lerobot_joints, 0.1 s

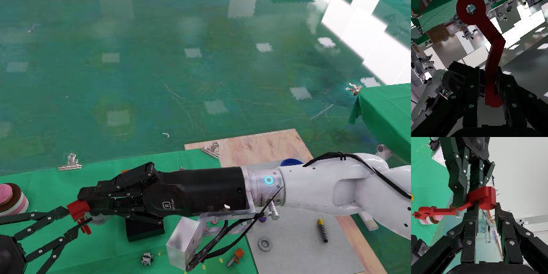R joints 88 -51 -99 52 8 -68 -111, 428 61 397, 13 99 -9, 26 5 96, 21. L joints -67 27 96 -74 -27 59 -91, 418 82 369, 50 -86 -9, 79 41 45, 21. Camera 220 -48 763, 63 -19 -75, -20 -98 7
{"right_j1.pos": 88.1, "right_j2.pos": -50.7, "right_j3.pos": -99.4, "right_j4.pos": 51.6, "right_j5.pos": 7.6, "right_j6.pos": -67.8, "right_j7.pos": -111.1, "right_grip.pos": 22, "left_j1.pos": -67.3, "left_j2.pos": 26.7, "left_j3.pos": 95.8, "left_j4.pos": -73.7, "left_j5.pos": -26.9, "left_j6.pos": 59.0, "left_j7.pos": -91.4, "left_grip.pos": 22}

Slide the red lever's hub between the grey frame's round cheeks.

{"right_j1.pos": 88.1, "right_j2.pos": -50.4, "right_j3.pos": -99.4, "right_j4.pos": 52.3, "right_j5.pos": 7.6, "right_j6.pos": -67.2, "right_j7.pos": -111.1, "right_grip.pos": 9, "left_j1.pos": -66.4, "left_j2.pos": 24.6, "left_j3.pos": 95.9, "left_j4.pos": -72.5, "left_j5.pos": -26.4, "left_j6.pos": 62.0, "left_j7.pos": -91.7, "left_grip.pos": 23}
